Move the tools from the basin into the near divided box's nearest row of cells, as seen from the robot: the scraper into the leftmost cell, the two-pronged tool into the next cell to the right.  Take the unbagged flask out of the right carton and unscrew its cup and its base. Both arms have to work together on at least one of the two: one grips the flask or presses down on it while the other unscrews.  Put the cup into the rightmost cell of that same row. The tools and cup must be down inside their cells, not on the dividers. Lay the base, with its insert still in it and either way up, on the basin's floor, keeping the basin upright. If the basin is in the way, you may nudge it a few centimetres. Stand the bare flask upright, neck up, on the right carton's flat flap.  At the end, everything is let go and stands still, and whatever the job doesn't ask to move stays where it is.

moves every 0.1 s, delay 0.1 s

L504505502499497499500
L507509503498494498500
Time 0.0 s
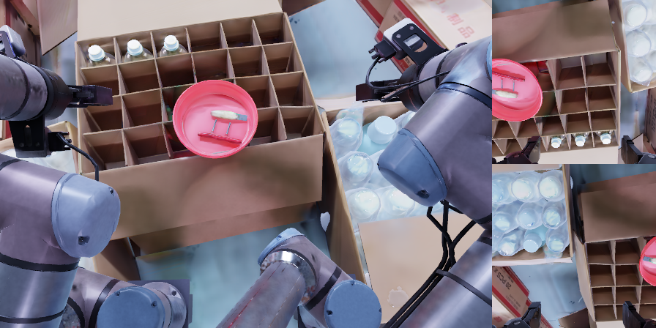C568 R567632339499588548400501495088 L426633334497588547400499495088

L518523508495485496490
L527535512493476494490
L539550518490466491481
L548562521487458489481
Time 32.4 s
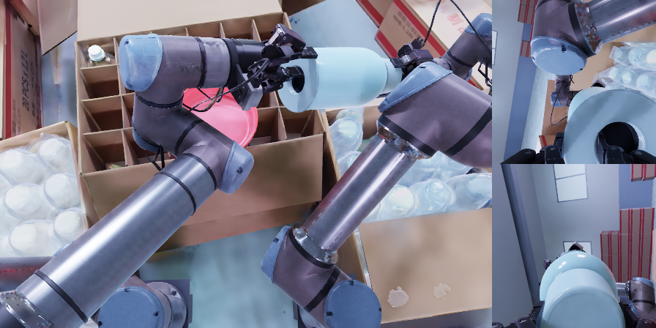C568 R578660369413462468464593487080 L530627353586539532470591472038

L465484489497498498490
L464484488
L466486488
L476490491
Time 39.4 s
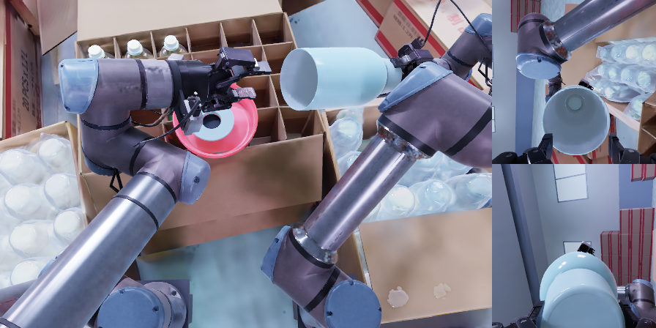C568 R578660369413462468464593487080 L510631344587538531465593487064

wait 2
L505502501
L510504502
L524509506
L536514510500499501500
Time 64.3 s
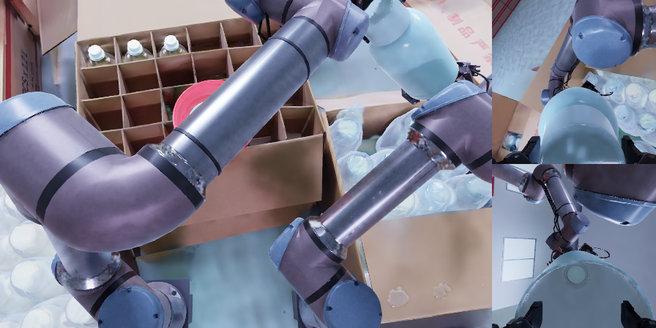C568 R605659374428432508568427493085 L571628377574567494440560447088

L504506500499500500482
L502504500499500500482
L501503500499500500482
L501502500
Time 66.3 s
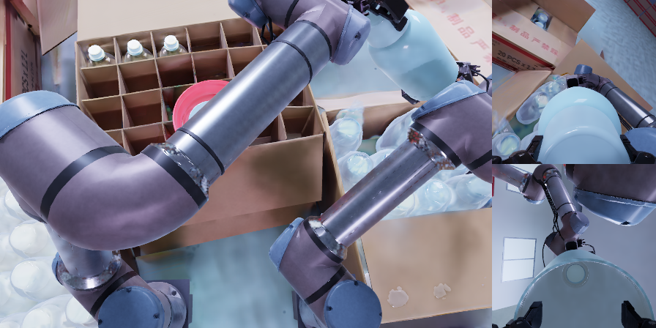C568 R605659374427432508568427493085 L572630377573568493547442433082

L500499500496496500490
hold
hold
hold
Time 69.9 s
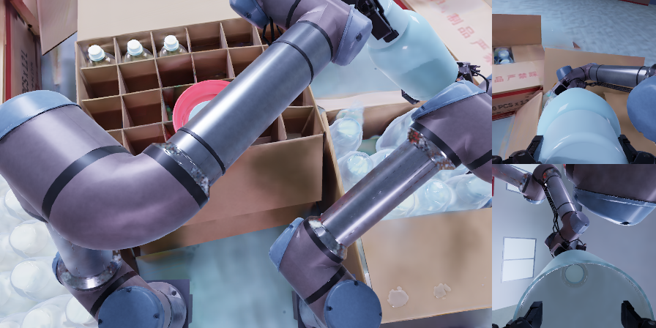C568 R605659374428432508568427493085 L573630377574567493510479403082

L499501500440446506490
L499501500455459505490
L499501500469472503490
L501503500482484502490
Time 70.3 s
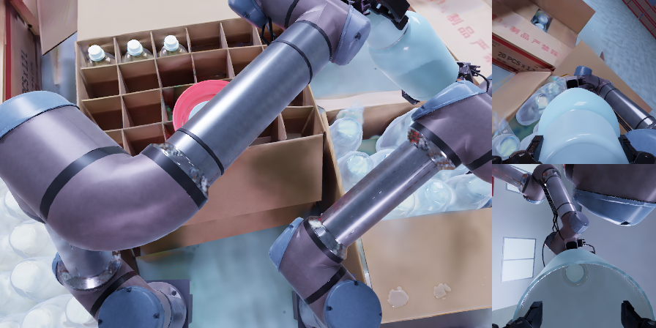C568 R605659374428431508568427493085 L572629377574567494548441435082

L501504500491492501490
L501504500495496501490
L501504500497498501490
L501504500
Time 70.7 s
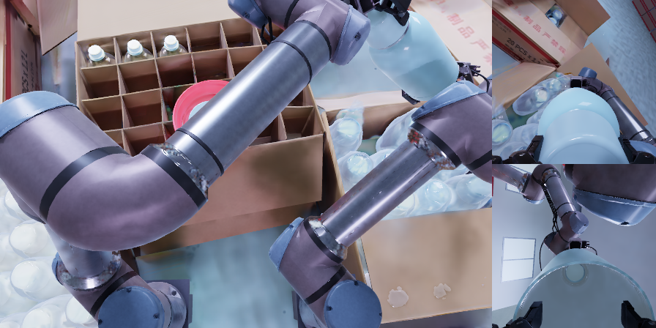C568 R605659374428431508568427493085 L572629377574567494554435447082

L501504500
L501503500494495501490
L501503500490491501490
L500502500484486502490
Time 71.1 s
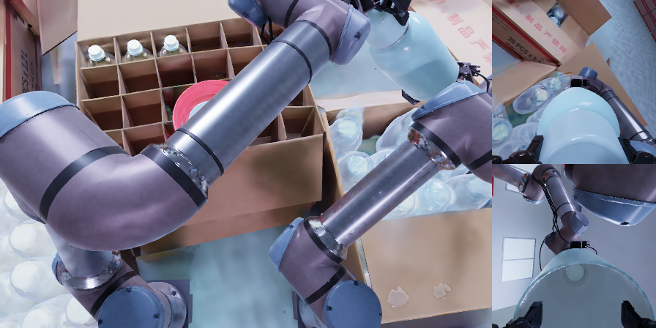C568 R605659374428431508568427493085 L572629377574567493555434449082

L500502500479481502490
L498500500482484502490
L497499500486487502490
L496498500491492501490
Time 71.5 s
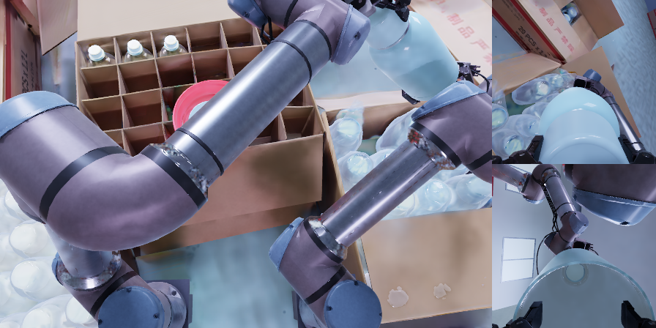C568 R605659374428431508568427493085 L572629377574567493561429465082

L496497500495495501490
L496497501497497501490
L498498501
L499498501
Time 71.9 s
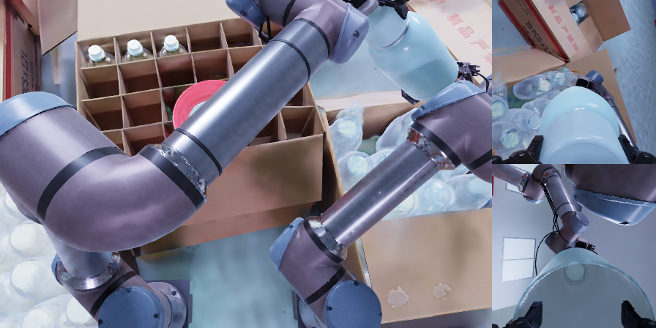C568 R605659374428431508568427493085 L571629377573567493564428473082

hold
hold
hold
hold
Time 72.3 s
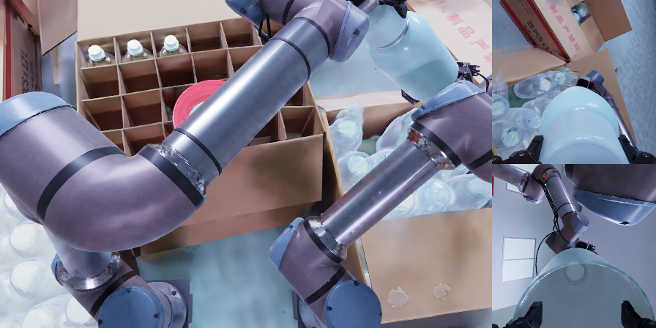C568 R605659374428431508568427493085 L571629377573568493564428474082

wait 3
L498499500
L496497500
L490493501
L484489501
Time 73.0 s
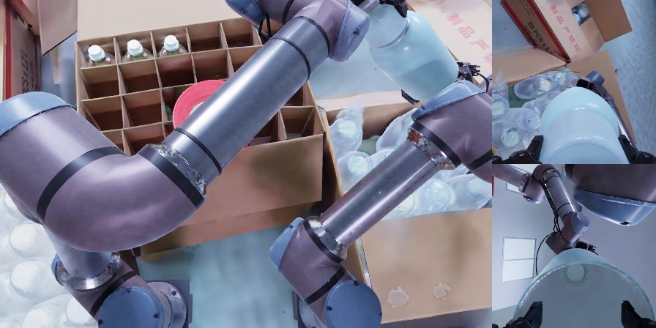C568 R605659374428432508568427493085 L571628377573568493564428474082

R501500499 L475493501501501502490
R503500498 L467498501502502505490
R507499497500502500500 L458516501503503510490
R511499495 L452532500505504514490
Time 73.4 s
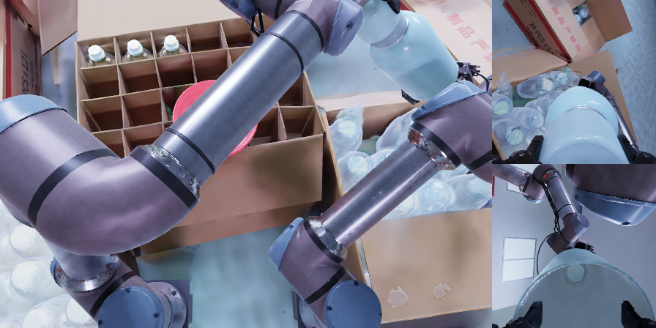C568 R605659374427432508568427493085 L566627378572569493565429473082

R516499493500504500500 L448550499506505519490
R520500491500505500500 L446562498506506522490
R521500491500505500500 L448571496507507524490
R520500491500505500500 L451577495507508526490
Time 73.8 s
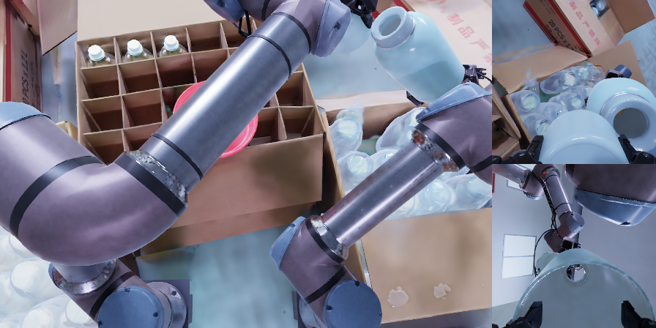C568 R608659372428432510568427491085 L554637378562579494573440467082

R516500493500504500500 L457581493507508527490
R513500494 L463584491506509529490
R508500496 L471586490506509529490
R505500498 L477588488505510530490
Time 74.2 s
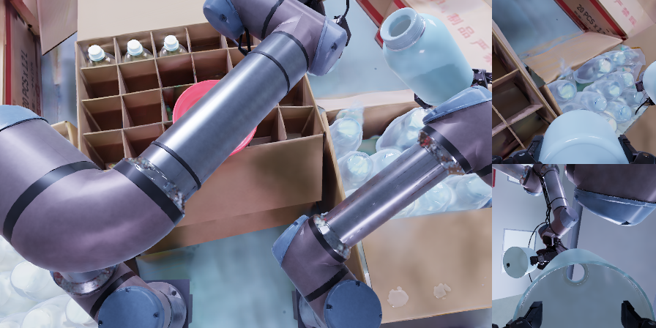C568 R613659371428432513567427489085 L544655376543590496582459460082

R503500499 L487590487505510530490
L494591486504510531490
L501584486504510529490
L505577486503509527490
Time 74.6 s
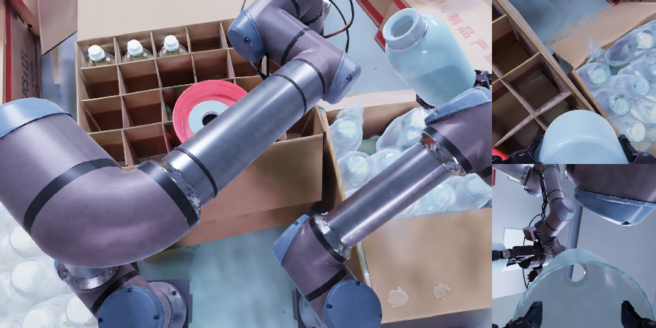C568 R614659370428432513567427488085 L540676374519598497586482452082

L506561488502507521490
L506548490502505516490
L504532493501504511490
L502520495500502507490
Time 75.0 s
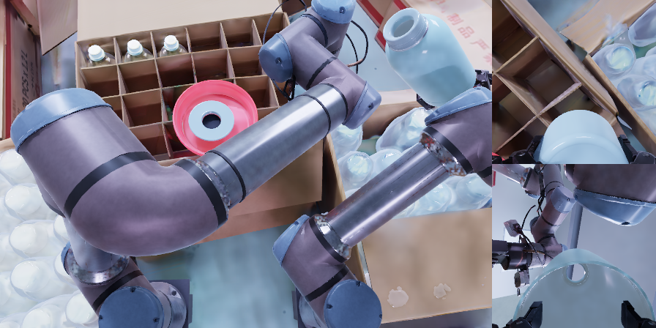C568 R614659370428432513567427488085 L542691371500600499584499446082

L501512497500501504490
L500507498
L500504499
L499502499
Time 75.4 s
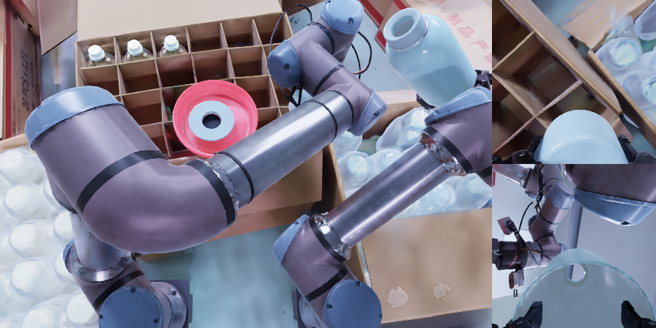C568 R614659370428432513567427488085 L542695370496600499584503445082

L499502499
hold
hold
hold
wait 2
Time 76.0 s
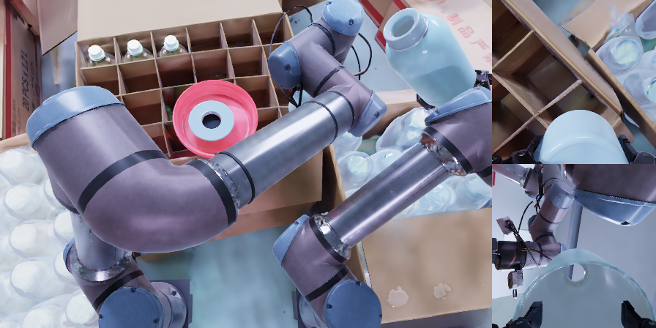C568 R614659370428432513567427488085 L542696370496600499584503445082

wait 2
L501505501
L501511502
L502526503
L502540505
L502549505
L502554506
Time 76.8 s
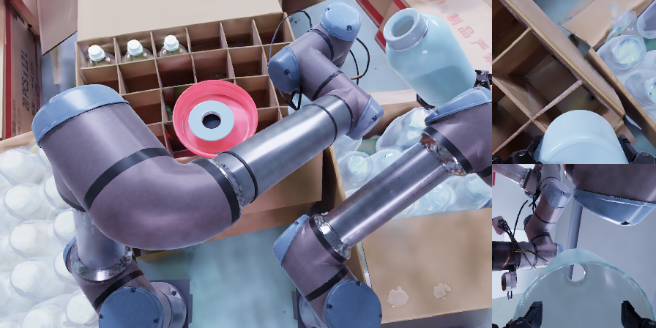C568 R614659370428432513567427488085 L543701370496600499584503445082

L501551504
L500547503
L499543501
L499540501
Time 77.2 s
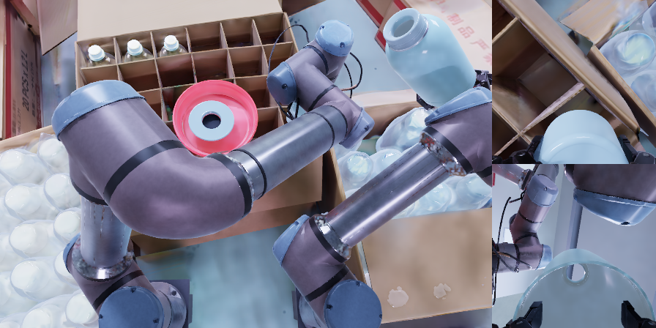C568 R614659370428432513567427488085 L543713372496600499584503445082

L498537500
L498536500
L498530500
L499524500
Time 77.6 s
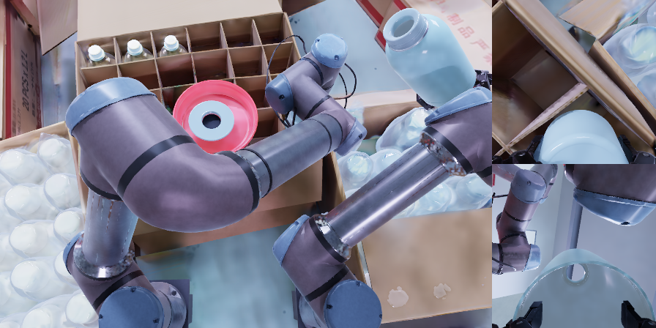C568 R614659370428432513567427488085 L543722372496600499584503445082

L499516500500500500514
L500510500500500500506
L500505500500500500506
L500502501500500500506
